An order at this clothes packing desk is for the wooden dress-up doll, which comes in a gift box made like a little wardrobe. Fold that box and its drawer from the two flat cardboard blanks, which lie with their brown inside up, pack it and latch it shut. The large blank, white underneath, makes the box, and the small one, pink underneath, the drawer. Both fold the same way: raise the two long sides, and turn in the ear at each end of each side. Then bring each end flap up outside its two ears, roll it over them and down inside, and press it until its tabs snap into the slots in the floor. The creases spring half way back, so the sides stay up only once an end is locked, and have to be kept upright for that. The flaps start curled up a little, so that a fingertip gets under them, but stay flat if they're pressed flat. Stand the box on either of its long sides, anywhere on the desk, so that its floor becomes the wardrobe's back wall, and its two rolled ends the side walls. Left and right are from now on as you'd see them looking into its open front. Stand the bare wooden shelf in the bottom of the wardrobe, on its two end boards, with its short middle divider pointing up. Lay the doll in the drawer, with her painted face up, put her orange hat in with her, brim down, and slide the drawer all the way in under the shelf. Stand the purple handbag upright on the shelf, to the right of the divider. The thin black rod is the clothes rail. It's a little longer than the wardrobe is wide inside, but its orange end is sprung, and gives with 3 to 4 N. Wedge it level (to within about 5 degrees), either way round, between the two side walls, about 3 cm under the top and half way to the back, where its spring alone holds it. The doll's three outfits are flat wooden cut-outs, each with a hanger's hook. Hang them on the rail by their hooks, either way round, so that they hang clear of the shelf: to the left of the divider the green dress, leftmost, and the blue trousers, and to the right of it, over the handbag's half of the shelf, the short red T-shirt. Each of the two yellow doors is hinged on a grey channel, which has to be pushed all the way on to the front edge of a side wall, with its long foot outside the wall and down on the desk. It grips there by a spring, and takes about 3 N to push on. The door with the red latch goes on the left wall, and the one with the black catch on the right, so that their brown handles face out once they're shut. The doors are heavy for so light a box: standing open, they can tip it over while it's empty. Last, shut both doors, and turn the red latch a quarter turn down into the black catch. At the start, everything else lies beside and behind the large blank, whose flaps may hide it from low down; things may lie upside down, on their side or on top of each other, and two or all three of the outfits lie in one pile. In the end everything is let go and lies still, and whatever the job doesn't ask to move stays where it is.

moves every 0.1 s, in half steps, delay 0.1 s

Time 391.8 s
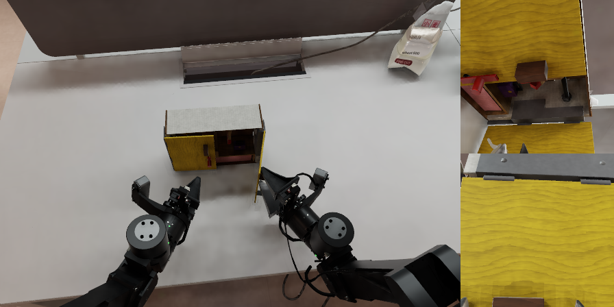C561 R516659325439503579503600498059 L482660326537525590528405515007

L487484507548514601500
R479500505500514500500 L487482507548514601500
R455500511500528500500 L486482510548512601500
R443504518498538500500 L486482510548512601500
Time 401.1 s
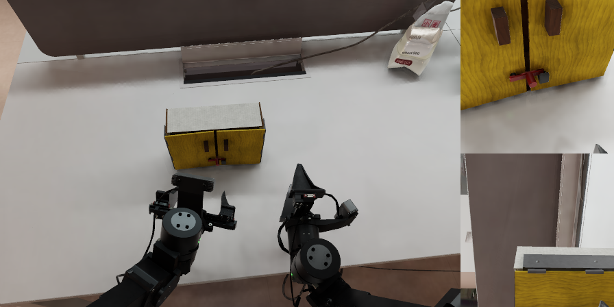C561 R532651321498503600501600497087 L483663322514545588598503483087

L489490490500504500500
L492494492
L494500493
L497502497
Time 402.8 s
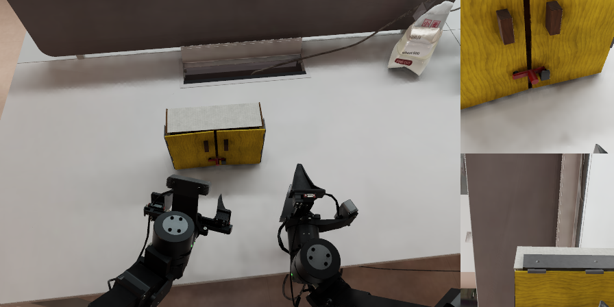C561 R532651321498503600501600497087 L482662321516545588598503481087

hold
hold
hold
hold
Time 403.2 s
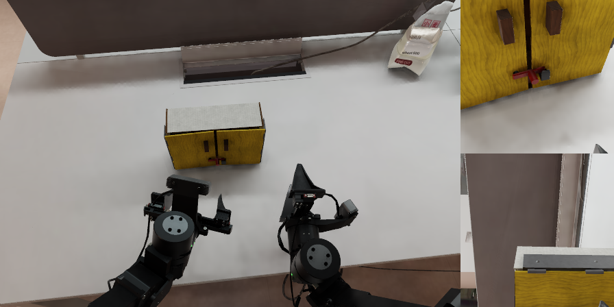C561 R532651321498503600501600497087 L482662321516545588598503481087

done
